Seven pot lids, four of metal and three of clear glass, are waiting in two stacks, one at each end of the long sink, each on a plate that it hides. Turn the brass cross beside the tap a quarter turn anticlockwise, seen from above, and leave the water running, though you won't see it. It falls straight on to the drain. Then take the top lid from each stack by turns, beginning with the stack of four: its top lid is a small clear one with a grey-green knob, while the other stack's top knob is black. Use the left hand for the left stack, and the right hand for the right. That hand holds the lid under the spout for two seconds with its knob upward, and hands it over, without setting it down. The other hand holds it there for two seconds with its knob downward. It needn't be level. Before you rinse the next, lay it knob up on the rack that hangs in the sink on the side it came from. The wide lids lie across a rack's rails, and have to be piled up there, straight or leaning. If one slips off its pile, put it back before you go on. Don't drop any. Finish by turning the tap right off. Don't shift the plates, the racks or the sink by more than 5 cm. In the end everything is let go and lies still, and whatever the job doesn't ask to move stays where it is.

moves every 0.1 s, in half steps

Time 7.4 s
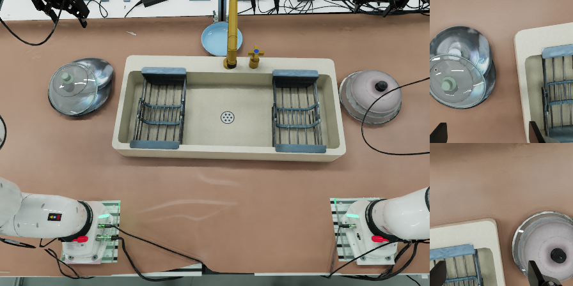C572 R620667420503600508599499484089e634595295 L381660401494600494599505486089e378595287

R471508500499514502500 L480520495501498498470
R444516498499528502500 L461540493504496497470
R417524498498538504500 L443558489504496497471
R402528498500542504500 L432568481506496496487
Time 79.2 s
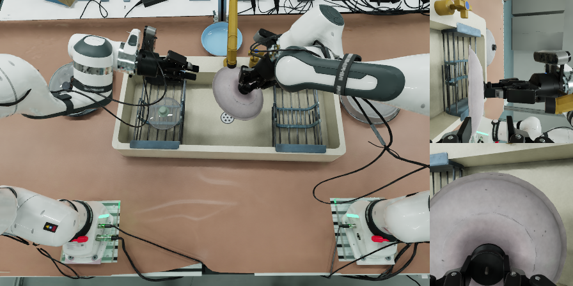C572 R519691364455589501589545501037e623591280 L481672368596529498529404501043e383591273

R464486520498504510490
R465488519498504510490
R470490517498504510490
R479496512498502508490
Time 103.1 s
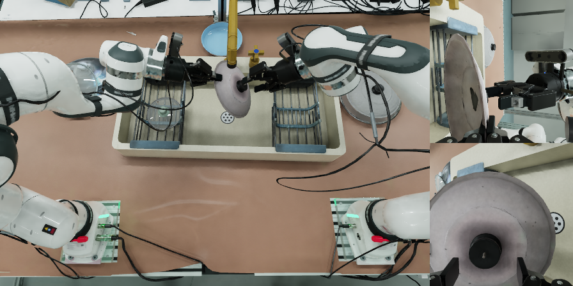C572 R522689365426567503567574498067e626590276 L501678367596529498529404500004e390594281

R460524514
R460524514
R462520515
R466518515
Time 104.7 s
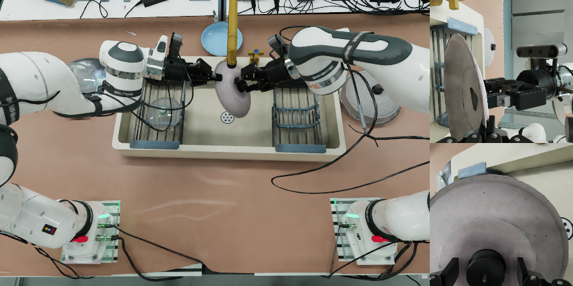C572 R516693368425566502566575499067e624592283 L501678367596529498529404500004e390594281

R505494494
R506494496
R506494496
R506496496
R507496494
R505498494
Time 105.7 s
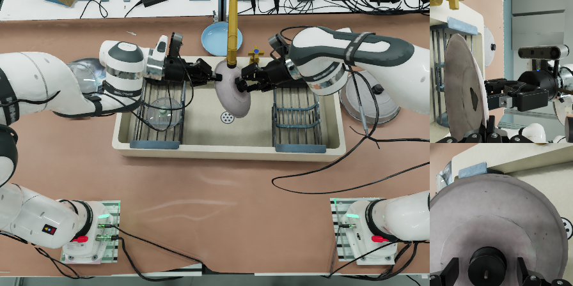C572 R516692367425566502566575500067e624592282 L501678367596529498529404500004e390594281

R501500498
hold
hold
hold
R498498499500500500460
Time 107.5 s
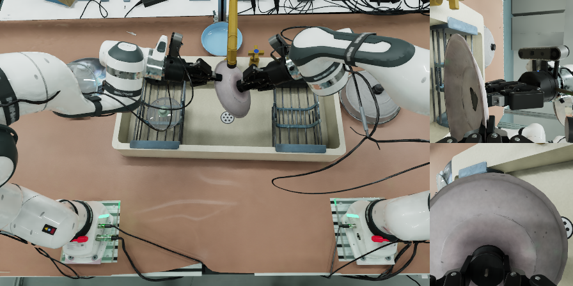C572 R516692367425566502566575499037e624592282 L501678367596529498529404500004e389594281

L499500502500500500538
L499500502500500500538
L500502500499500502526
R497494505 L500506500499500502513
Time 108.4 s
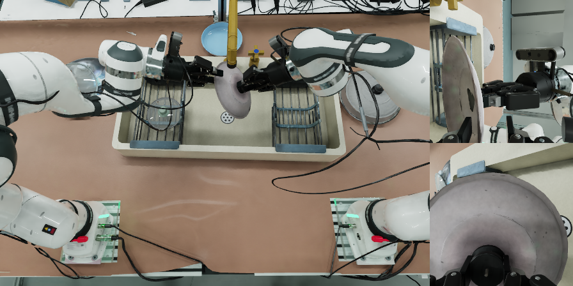C572 R517692367425566502566575499037e624592282 L500677368596529499529404501042e389594281

R498496504 L500506500
L500506500
L500506500
L473498501
L446490501
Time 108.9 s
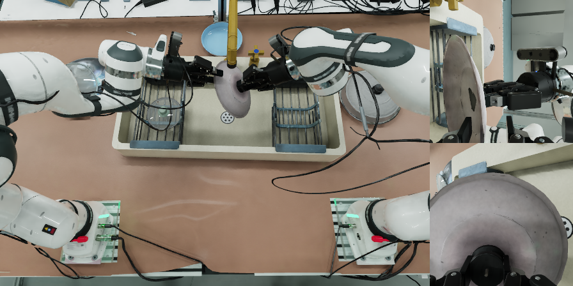C572 R516692367425566502566575499037e624592282 L500677368596529499529404501042e389594281

L420482500
L402472496
R526490501500500482490 L392470489501502503500
R553480501500500467490 L392474485
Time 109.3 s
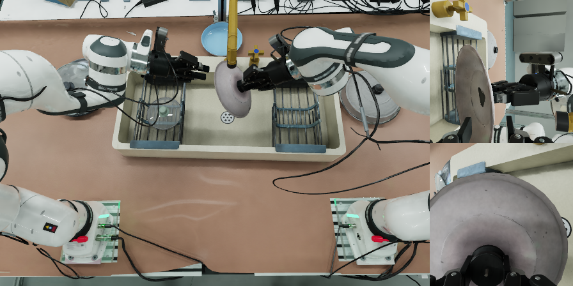C572 R518692367427568502568573500037e624591281 L487676371595530499530405501042e386593278

R577468501498500453490 L396482482501500507500
R588456497496502447490 L398490483502500510500
R595454492495502445490 L399500483502500514524
R599458492495504445490 L401504484504500515523
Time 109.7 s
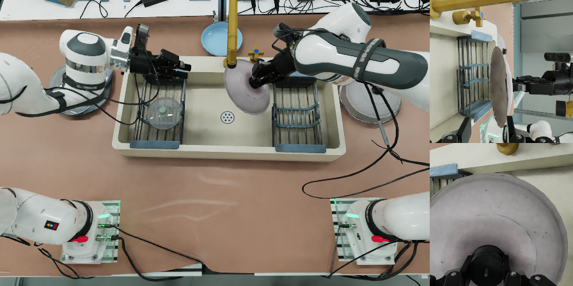C572 R529687368447585501585553501037e626590275 L473676371593536500536407500049e382591273

R601474492496504447490 L402510487503498517522
R604490496495504449490 L402514487505498518510
R603512498496502456490 L404516488504498520500
R599528500496504461490 L403518490504498520500
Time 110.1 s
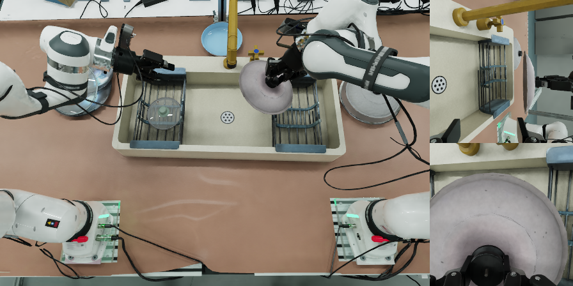C572 R543685367468595501595532501037e628589270 L459679372589545502545411499066e379590269

R595544501497504468490 L404518492504498520500
R594552498498504471490 L403520494506498520500
R593560495498504472490 L403520494506496520500
R595562492499504473490 L405520495505496522500
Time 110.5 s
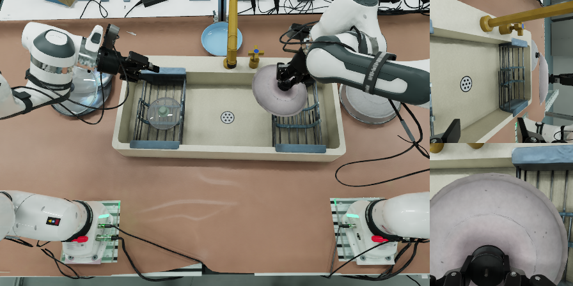C572 R555692368480598500598520500037e628589270 L444683373584554504554416498066e377590266

R595562492499504473490 L405520495505496522500
R594562493500502471490 L405518495505496522500
R589562494502502472490 L405518495506496520500
R584566495503502475490 L405520495508496521500
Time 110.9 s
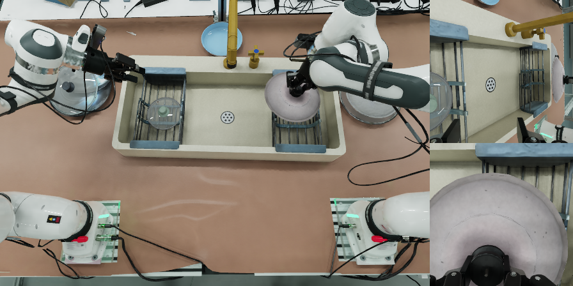C572 R567701366491600498600509500037e628589271 L431687374577563507563423497066e376590264

R572574498503504479490 L405522495508496521500
R562584500504504482490 L407522496507498523500
R543594503502502486490 L407520496505498522500
R527604504502502490490 L407520496506498520500
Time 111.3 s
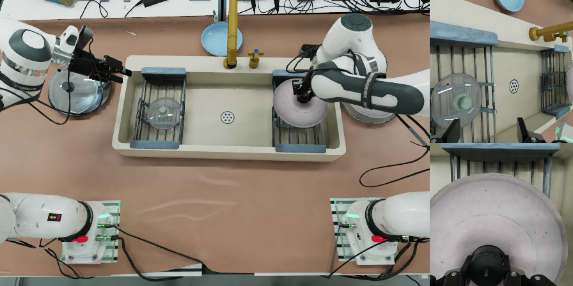C572 R576711365498600499600502500037e629589273 L417691375569571509572430496066e375590263

R513598506501502494490 L407520496506496520500
R506590507 L405520495508496521500
R503576508 L407520496507498523500
R501566507 L408520494507498523500
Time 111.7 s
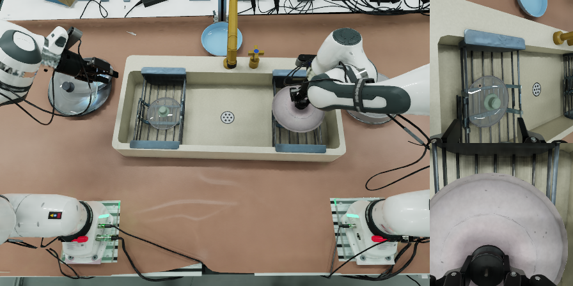C572 R577722365499600499600501499037e628590280 L403695377561578513579439497066e374590262

R501546507 L407520496508498521500
R502530505 L407522496508498521500
R502518505 L407522496508500521500
R502512505 L407522496507500523500
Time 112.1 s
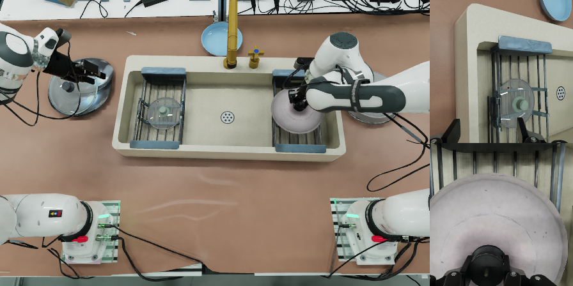C572 R577726366499600498600501499037e628591283 L389699378551584516585448498066e374590262

R502512505503500495490 L407524496507500523500
R502512505503500495490 L406526498508502521500
R500512504 L406528498506502520500
R497510501 L405530499505502522500
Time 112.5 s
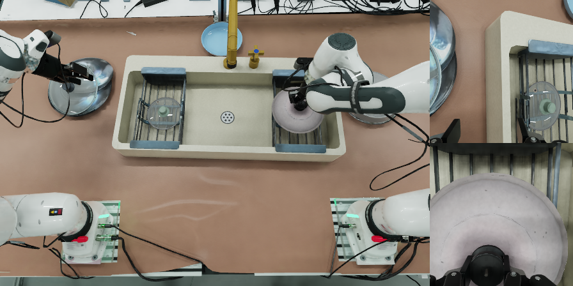C572 R578726366501600499600499499037e628591283 L375702378542589519591458498066e373590262

R496508500 L404532501505502522500
R496504500 L405534504505502522500
R496500500 L405536504505502522500
L405538504505504522500
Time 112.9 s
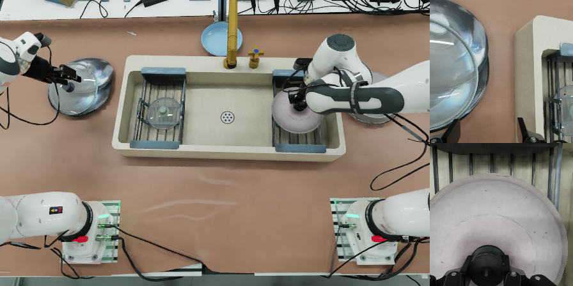C572 R577727366501600500600499499037e628592284 L361705379531592522595468500066e372590264

L405538504505504522500
L405538504504504524500
L431530501503504517500
L437526501501504516500
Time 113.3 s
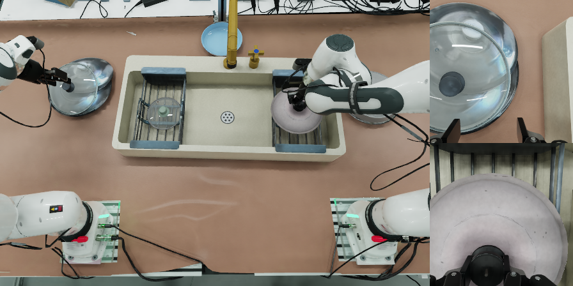C572 R577727366501600500600499499037e628592284 L349709380521595525597478501066e371590267

L442524501502504514500
L439522502502504514500
L453520500501504512500
L459520498500506509500
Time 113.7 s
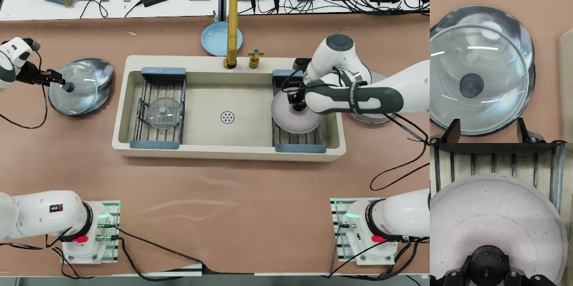C572 R577727366501600500600499499037e628592284 L342711381516595526599483501066e370590268

L462518500500506509500
L464516501500506509500
L464514501500506509500
L467514500500506509500
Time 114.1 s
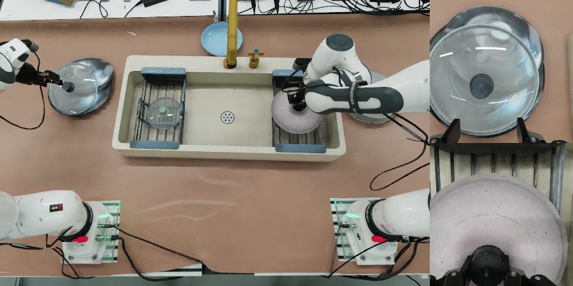C572 R577727366501600499600499499037e628592284 L338712381513596526599486502066e370591270

L469514501500506509500
L469514501499506506500
L471514500499506506500
L476512500499506506500
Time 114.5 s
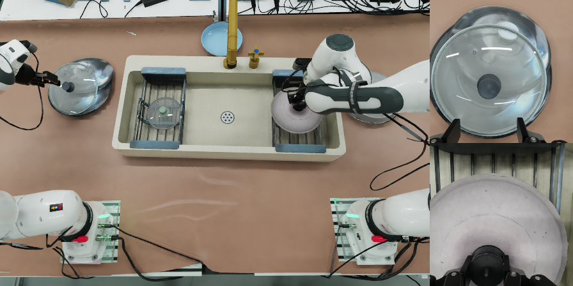C572 R577727366501600499600499499037e628592284 L335713381511596527599488502066e370591270

L480510500500506504500
L487508500498506504500
L488506501498506504500
L488506501498506504500
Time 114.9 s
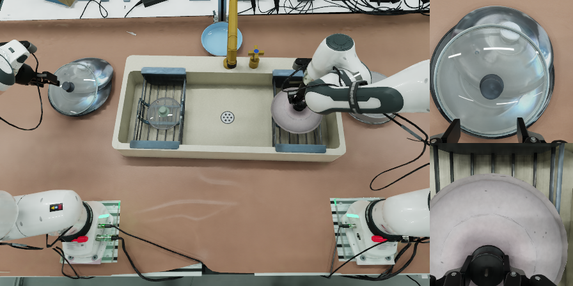C572 R577727366501600499600499499037e628592284 L335714381510596527599489502066e369591271

L488506501498506504500
L488506501499506502500
L488506501
L488506501
L492504503
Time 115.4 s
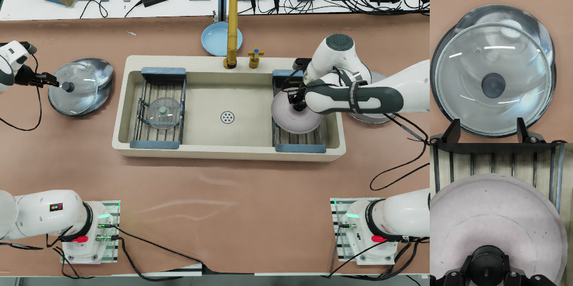C572 R577727366501600499600499499037e628592284 L334714381510596526599490500066e369591271

L496502505
hold
hold
hold
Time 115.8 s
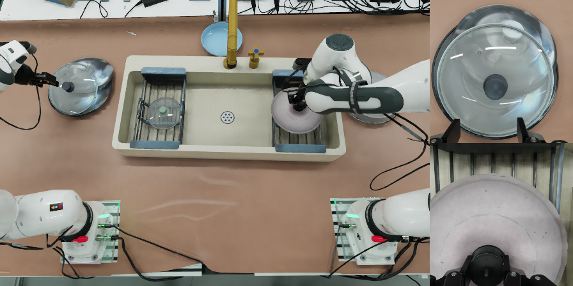C572 R577727366501600499600499499037e628592284 L333715381510596526600490499066e369591272

hold
L504498497
L504498497
L504498497
L504498497
L504498497
L504498497
R500500500502500501530 L506520507
R500500500502500501530 L508540519
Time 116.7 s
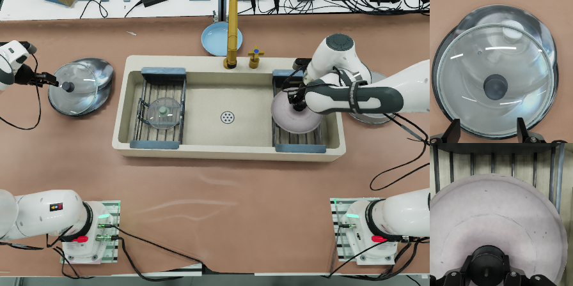C572 R577727366501600499600499499041e628592284 L333715381510596526600490499066e369591273

R500500500502500501530 L512560530
R500500500502500501522 L517576543
R501470494502500501508 L519582553502498501500
R501442489 L519584558
